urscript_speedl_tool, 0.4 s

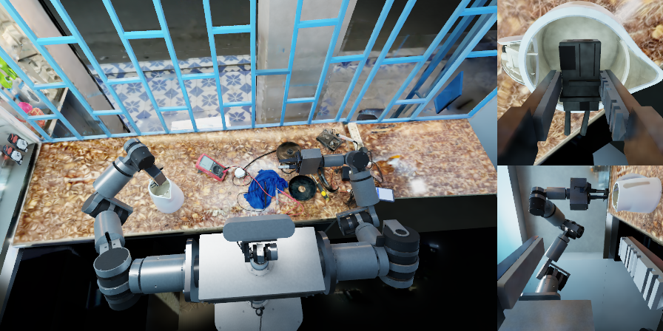R 114 995 534, -100 3 -6, 3 100 0, 49. L -440 1113 520, -1 100 -1, 75 0 -66, 24. Camera 1332, -2 88 47, 100 2 0

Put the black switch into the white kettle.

speedl(in_tool([0.000, 0.000, 0.000, 0.00, 0.00, 0.00]), a=5) # right
rq_move(97) # right
speedl(in_tool([-0.029, 0.001, 0.225, 0.00, 0.02, -0.35]), a=5) # left
rq_move(255) # left
